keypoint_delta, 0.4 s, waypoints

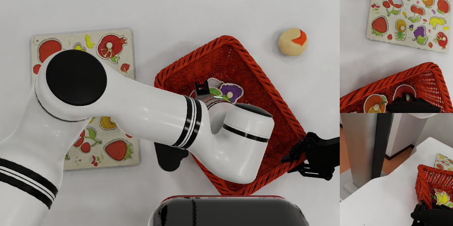R 214 771 34, -72 67 -19, -50 -31 81, 14. L 49 793 157, -4 95 31, -15 -31 94, 11. Camera 851, -2 99 17, 100 2 0

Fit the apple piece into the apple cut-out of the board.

R500500500498498504502501496 L474432516503505487491497508
